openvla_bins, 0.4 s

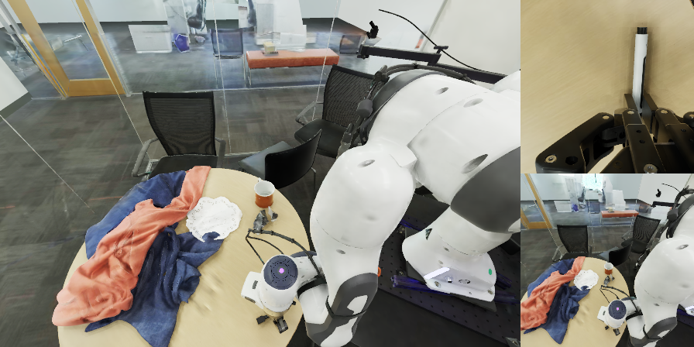R 39 447 672, -1 71 71, 42 64 -64, 12. Camera 805, 1 -71 -71

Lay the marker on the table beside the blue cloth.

127 118 118 128 128 128 0
